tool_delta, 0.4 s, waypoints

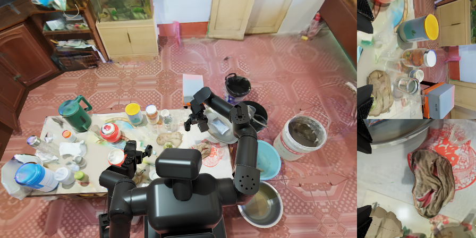R 93 1209 614, 3 100 -6, -94 0 -35, 82. L -241 1113 470, 8 58 81, 100 -1 -9, 82. Camera 1335, -2 87 50, 100 2 0

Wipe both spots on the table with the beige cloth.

done
